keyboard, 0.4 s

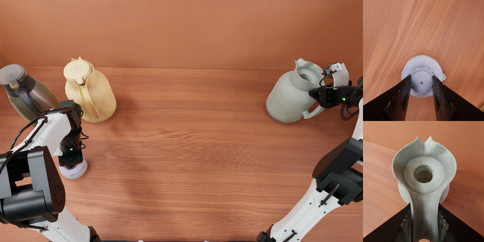R 479 639 486, -27 71 65, 93 1 37, 30. L -368 774 275, -33 92 -18, -38 5 92, 36. Camera 840, 2 87 50, 100 -2 0

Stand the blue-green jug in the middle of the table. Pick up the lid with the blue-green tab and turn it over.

R> d1 r14 s1 k1 x25 L> r25 w2 x24
